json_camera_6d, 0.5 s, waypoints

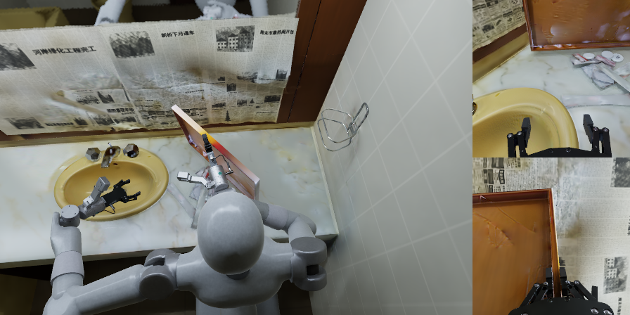R -122 -76 1118, -32 -86 39, -6 -40 -92, 9. L -449 132 1235, 65 -36 67, 70 63 -33, 71. Camera 1320, 0 -46 -89
{"right": {"position": [-0.122, -0.076, 1.118], "rotation": [-0.945, 0.317, -0.081, -0.055, -0.398, -0.916], "gripper": 0.009}, "left": {"position": [-0.449, 0.132, 1.235], "rotation": [0.304, -0.685, -0.662, 0.700, 0.632, -0.333], "gripper": 0.071}}

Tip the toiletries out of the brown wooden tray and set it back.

{"right": {"position": [-0.062, -0.091, 1.128], "rotation": [-0.963, 0.222, -0.151, 0.026, -0.484, -0.875], "gripper": 0.000}, "left": {"position": [-0.449, 0.132, 1.235], "rotation": [0.305, -0.685, -0.662, 0.700, 0.633, -0.332], "gripper": 0.071}}
